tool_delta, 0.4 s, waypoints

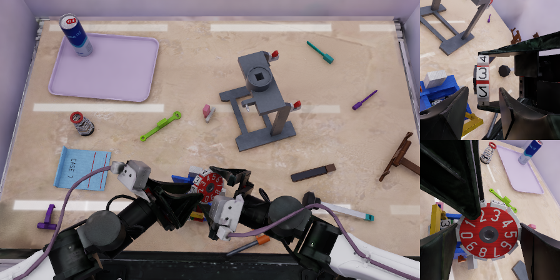R -19 728 185, -89 14 43, 32 -47 82, 75. L -55 711 174, 72 12 68, 62 -56 -55, 38. Camera 907, -2 93 37, 100 2 0

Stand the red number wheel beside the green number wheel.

R500500500499500500459 L501501499499501500495
